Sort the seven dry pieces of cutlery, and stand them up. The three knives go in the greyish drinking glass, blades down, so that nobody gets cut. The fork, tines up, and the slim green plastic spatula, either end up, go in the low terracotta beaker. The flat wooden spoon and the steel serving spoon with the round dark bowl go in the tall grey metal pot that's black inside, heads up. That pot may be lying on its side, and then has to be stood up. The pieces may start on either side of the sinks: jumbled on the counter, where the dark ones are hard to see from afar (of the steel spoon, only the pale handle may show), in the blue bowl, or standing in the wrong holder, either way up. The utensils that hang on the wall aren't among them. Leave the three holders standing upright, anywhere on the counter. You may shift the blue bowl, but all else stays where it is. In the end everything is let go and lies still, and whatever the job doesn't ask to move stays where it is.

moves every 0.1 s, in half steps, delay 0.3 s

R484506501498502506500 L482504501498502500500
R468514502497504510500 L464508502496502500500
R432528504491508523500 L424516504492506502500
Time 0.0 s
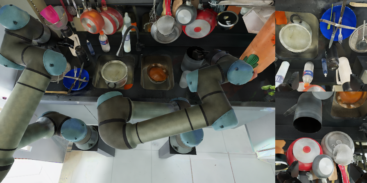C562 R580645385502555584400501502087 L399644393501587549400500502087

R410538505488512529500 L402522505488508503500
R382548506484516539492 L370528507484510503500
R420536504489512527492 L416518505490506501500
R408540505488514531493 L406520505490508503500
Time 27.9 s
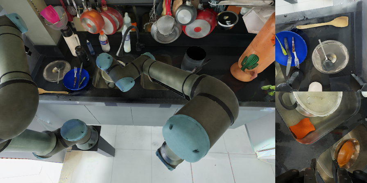C562 R476703384526590535553456573027 L333659396505597524402500521087

R344528499510540530500
R344530499508542530500
R344530499508542530500
R344530497508542532500
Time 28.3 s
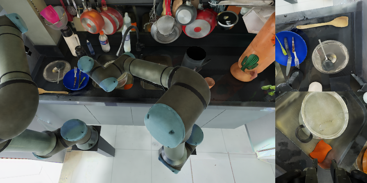C562 R448708384518591536577464553025 L333659396505597524402500521087

R344530497506542532500
R352528498504540530500
R360528498504538528500
R382522496503532522500
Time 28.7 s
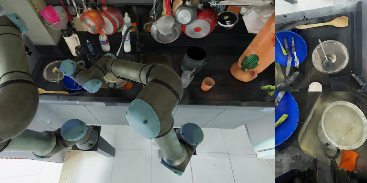C562 R419713384510592537594479528025 L333659396505597524402500521087

R398520498501528520500
R432514498501518512500
R450512499501512510500
R478506497500506504500
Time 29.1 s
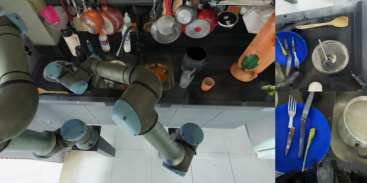C562 R395717384503593537600495505025 L333659396505597524402500521087

R490504499
hold
hold
hold
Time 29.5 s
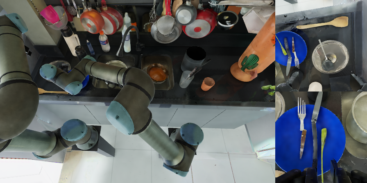C562 R387719384501593537600500498025 L333659396505597524402500521087

R496516506
R497534512
R497550520
R501554522
R501554522
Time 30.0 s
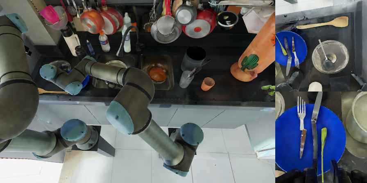C562 R387721384501593537600500497025 L333659396505597524402500521087

R503550520
R501544518
R503538516
R501522510500500500475
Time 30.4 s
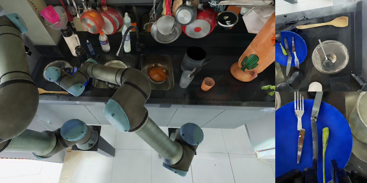C562 R387730388501593537600500498025 L333659396505597524402500521087

R500508506500500500475
R500502500500500500476
R502502500500500500493
hold
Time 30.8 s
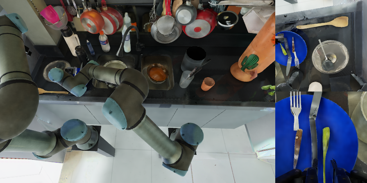C562 R387735390501593537600500498015 L333659396505597524402500521087

hold
hold
hold
hold
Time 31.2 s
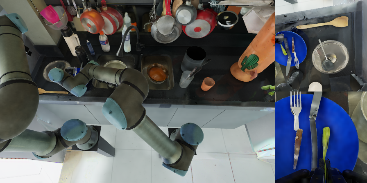C562 R387735390501593537600500498004 L333659396505597524402500521087

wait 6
R500480500
R498458500
R498422502
R496400502
R510384497502504502496
R522382495502508504496
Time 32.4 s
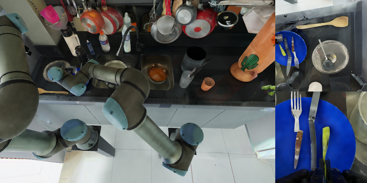C562 R387731390501593537600500498004 L333659396505597524402500521087

R565390484503520512496
R601402476503528518496
R628410467503536522496
R626408467503538522496
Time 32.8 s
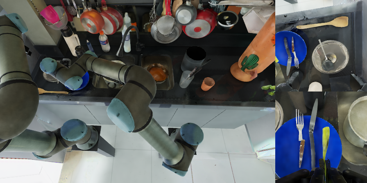C562 R390712389501593537600501494004 L333659396505597524402500521087

R630412467503538522496
R630414469503538524496
R635420471501538524496
R637426472501540524496
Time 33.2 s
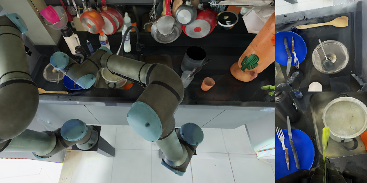C562 R413696383498592539595514473004 L333659396505597524402500521087

R643434476501542524496
R645440478501542526496
R649450482502542528496
R651456486502542528496
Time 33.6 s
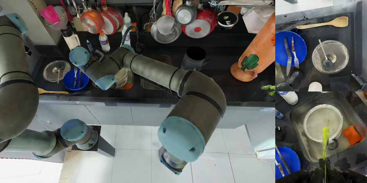C562 R438682378495591541583527451004 L333659396505597524402500521087

R656468489500544528496
R656474493500544528496
R656484495498544528496
R658488495500544528496
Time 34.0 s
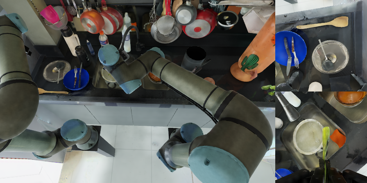C562 R465673374491590543561539431004 L333659396505597524402500521087

R658492499498544528496
R658494499498544528496
R658498503498542530496
R658502503498542530496
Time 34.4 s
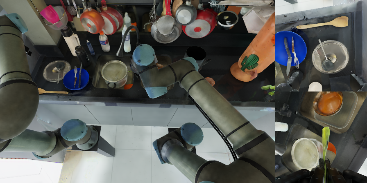C562 R494670373487588545532547417004 L333659396505597524402500521087

R659508507498542530496
R659510509496542528496
R657518515496542528496
R657524519496540528496
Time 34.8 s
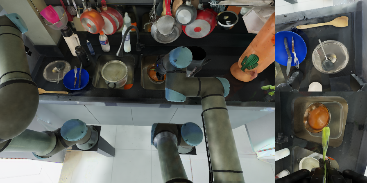C562 R523671374483587547499548412004 L333659396505597524402500521087

R655532522496540530496
R656534524494540530496
R652540528492540531496
R652542530492538529496
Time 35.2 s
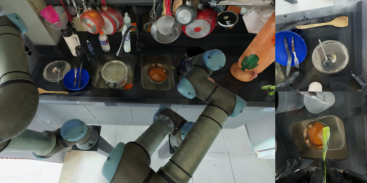C562 R552674376480585549468542415004 L333659396505597524402500521087

R650546532494536528496
R650548534494536528496
R644550534493536526496
R640548534491534527496
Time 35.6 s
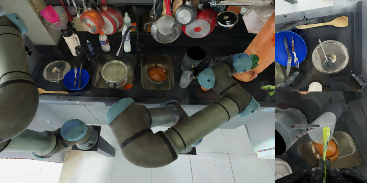C562 R580682381476583551441529425004 L333659396505597524402500521087

R618542530493528522496
R600536527495524518496
R567524518497516512496
R549516513496512508496
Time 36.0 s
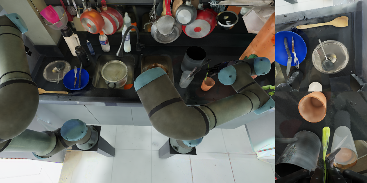C562 R605691387473581552422514439004 L333659396505597524402500521087

R524506507498506504496
R512502503
R504498502
hold
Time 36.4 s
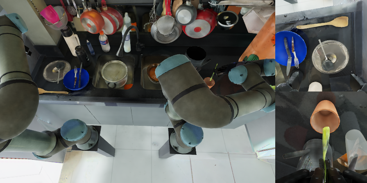C562 R617696390472580553415505447004 L333659396505597524402500521087

hold
hold
hold
hold
R494506494508498492496
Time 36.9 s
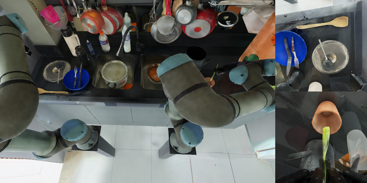C562 R618696390472580553415505448004 L333659396505597524402500521087

R489510491515496485496
R487538489517496483496
R493560490513498487496
R498582494506500494496
R502586496
R502574498
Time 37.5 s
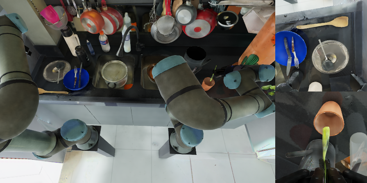C562 R616700389477577559417516447004 L333659396505597524402500521087

R498560498
R500542498
R498538498
R498522498500500500514
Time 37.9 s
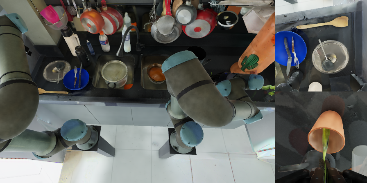C562 R617714389479577561417519447004 L333659396505597524402500521087

R498510498500500500514
R500500500500500500514
hold
hold
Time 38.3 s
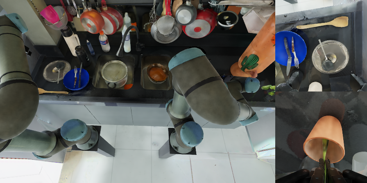C562 R616719389479577561417519447009 L333659396505597524402500521087

hold
hold
hold
hold
